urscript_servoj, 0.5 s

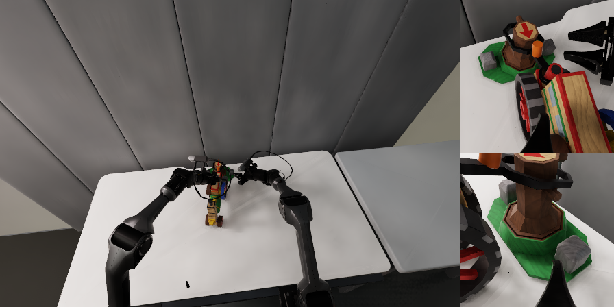R joints 2 149 -108 87 37 -114, 608 -128 57, 59 66 -47, 75 -67 0, 44. L joints -30 117 -104 -3 37 -10, 488 5 204, 51 -39 -76, -37 -90 21, 55. Camera -75 -47 1007, 65 -4 -76, -9 -100 -3
servoj([0.0329, 2.6083, -1.8933, 1.5136, 0.6529, -1.9866]) # right
rq_move(142) # right
servoj([-0.5164, 2.0475, -1.8126, -0.0487, 0.6432, -0.1660]) # left
rq_move(115) # left

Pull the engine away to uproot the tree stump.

servoj([0.0288, 2.6203, -1.8928, 1.5240, 0.6568, -2.0003]) # right
rq_move(141) # right
servoj([-0.6865, 2.1993, -2.0631, 0.4658, 0.9042, -0.6548]) # left
